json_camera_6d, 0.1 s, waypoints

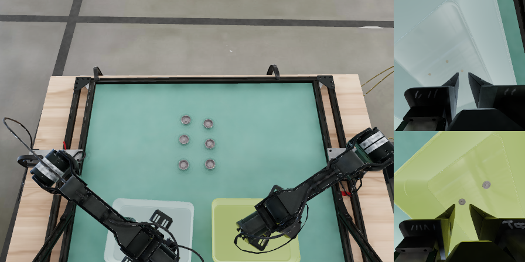R 207 275 945, 3 39 92, -54 78 -31, 28. L -142 343 922, -2 40 92, -53 78 -34, 18. Camera 1017, -1 -41 -91
{"right": {"position": [0.207, 0.275, 0.945], "rotation": [0.842, 0.486, -0.234, -0.539, 0.783, -0.310], "gripper": 0.028}, "left": {"position": [-0.142, 0.343, 0.922], "rotation": [0.850, 0.488, -0.196, -0.526, 0.777, -0.345], "gripper": 0.018}}

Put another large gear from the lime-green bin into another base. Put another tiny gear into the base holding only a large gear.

{"right": {"position": [0.207, 0.275, 0.945], "rotation": [0.848, 0.477, -0.230, -0.528, 0.789, -0.313], "gripper": 0.028}, "left": {"position": [-0.142, 0.344, 0.922], "rotation": [0.849, 0.489, -0.201, -0.528, 0.775, -0.347], "gripper": 0.017}}
